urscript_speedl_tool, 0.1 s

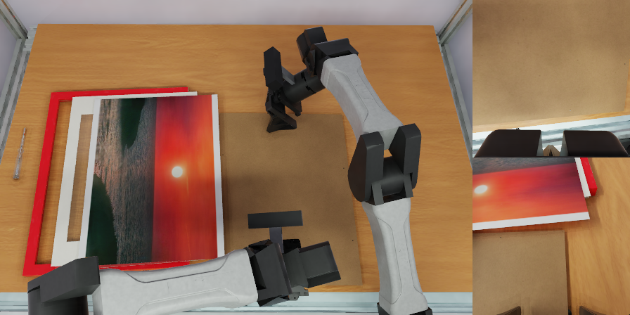R 96 818 466, -72 69 -8, -1 11 99, 71. L 109 774 65, 23 95 23, 97 -24 0, 0. Camera 843, 1 92 40, 100 -2 0

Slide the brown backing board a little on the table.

speedl(in_tool([0.000, 0.000, 0.000, -0.04, 0.03, -0.03]), a=5) # right
rq_move(10) # right
speedl(in_tool([-0.009, -0.006, 0.029, -0.03, 0.00, 0.01]), a=5) # left
rq_move(255) # left
